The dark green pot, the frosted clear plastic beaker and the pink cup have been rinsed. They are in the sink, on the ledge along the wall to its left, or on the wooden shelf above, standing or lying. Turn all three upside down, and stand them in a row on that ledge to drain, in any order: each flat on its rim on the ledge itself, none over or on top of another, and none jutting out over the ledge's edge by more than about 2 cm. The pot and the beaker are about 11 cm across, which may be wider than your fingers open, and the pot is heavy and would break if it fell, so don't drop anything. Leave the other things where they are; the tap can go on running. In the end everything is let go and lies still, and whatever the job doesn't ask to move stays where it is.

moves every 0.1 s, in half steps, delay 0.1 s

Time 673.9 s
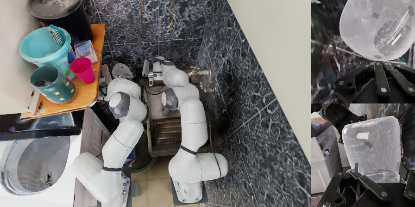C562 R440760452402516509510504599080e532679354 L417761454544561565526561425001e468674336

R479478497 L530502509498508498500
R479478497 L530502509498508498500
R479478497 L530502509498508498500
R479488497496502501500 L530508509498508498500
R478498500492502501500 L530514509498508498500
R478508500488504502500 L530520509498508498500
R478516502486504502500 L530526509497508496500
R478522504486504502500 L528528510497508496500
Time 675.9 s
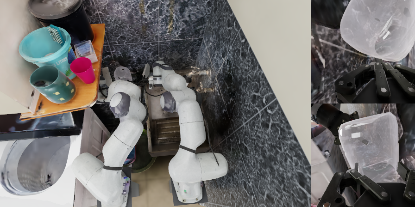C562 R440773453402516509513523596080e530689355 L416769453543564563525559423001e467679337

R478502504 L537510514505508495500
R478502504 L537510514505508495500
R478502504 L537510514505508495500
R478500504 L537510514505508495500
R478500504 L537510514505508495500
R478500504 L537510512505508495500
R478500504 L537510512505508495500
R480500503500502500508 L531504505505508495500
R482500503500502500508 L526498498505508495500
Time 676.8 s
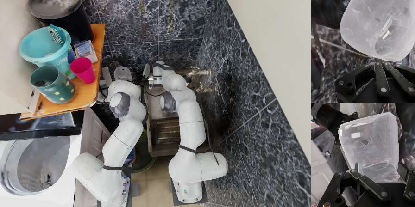C562 R439773453402515509513524596080e530690355 L416769453543564563525559423000e467679337

R486500502500502500508 L522498496505508495500
R494498503 L512498498505508495500
R500498502 L508498499505508495500
R502498502 L506498499505508495500
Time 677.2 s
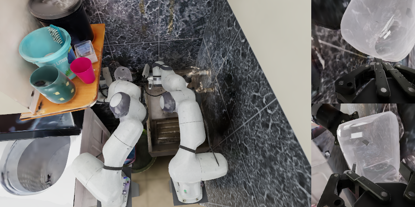C562 R439773453402515509513524596089e530690355 L416769453544564563525559423001e467679337

R507498503 L502498500506508497500
R511498502 L498498500506506497500
R514498502 L494498501506506497500
R516498501 L492498503506506497500
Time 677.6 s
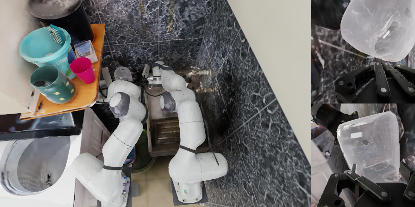C562 R439773453402516509513524596089e530690355 L416769453545564563525559423001e467679337

R516498501514500498500 L492498503506506497500
R516496499528498497500 L490500504504506499500
R514496500540496497500 L490500504504504499500
R514496500546494496500 L491500506504504501500
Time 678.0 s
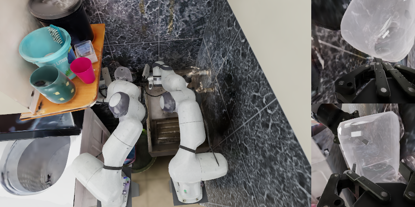C562 R439773453402516509511516598088e530690355 L416769453546563563525558423001e466679338

R524484498536496496500 L485484480504504501500
R534470498522498498500 L478468455504504501500
R534470498512500500500 L478468455
R542472495508500501483 L479454437
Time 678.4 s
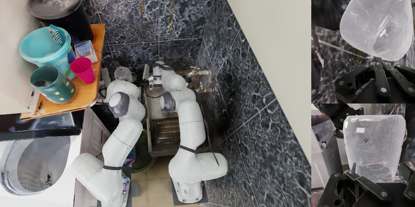C562 R440773453402516509510503599088e530690355 L415768451547563562524559423001e467678337

R547476488506500499483 L487446425
R548482482504498499483 L493444422
R541484479502498500481 L497440411504498499500
R533482476502498500482 L502442404504496499500
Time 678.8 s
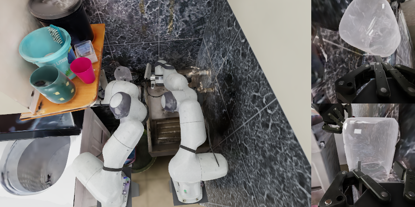C562 R444772455402516511511502599071e532689355 L413763443547563562524559423001e469673335

R526482475504498499482 L504446402504494499500
R518482477 L511450399502488500500
R514482477 L519454395502482500500
R513482480 L523460397502480500500
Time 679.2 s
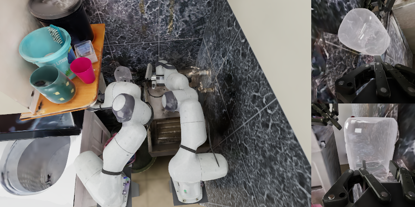C562 R445772455402516511511502599054e532689355 L413757431544562564527559424001e476666328

R507482481 L525464396502476500500
R501484482 L525466396504472499500
R495484483 L522466403504472499500
R485484482 L522464403504470497500
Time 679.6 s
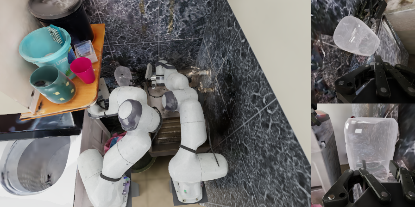C562 R444772455402516510511501599054e532689355 L418753417537563568533559426001e485658317

R477484484502502498500 L522464403504468497500
R471486487 L519464408506468497500
R464488490503508495500 L521466405506468497500
R456488489503510495500 L520468403504468497500
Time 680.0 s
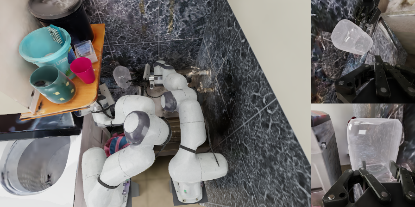C562 R440771453402515510511502599054e530688355 L421748404528563572542560432001e493652301

R454488490503510495500 L519470406504468497500
R445488485503512493500 L511476433504478497500
R439488484503514493500 L505486459504486497500
R432488483503514491500 L493492483504492497500
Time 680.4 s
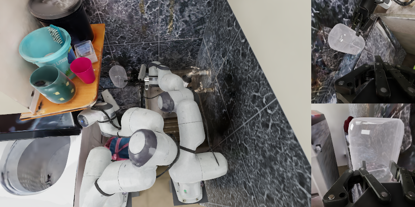C562 R431771454403516515516502599054e526688354 L426745392519563575550560437001e499648284

R430488479503512491500 L484492499504492497500
R430488479503510491500 L482492503504492497500e481478505
R430488481503508491500 L485492505504494497500e481476505
R429486486503506493500 L488494504504494497500
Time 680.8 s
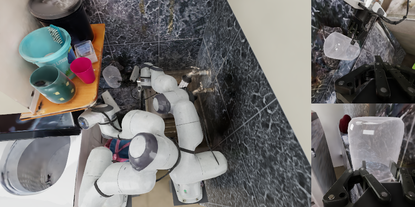C562 R419771452404519521522502598054e520688352 L425744390518563576551560438001e499648281

R427486490503504495500 L494496503
R426488494503504495500
R425494498501506496500
R423498501502506498500
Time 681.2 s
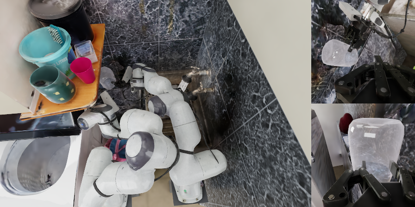C562 R406770449405522522523501597054e512689350 L424744390517561577554560441001e497645281

R423500503502506498500
R424502505502506498500 Le492492501
R428502506500506498500 Le492490501
R447502509
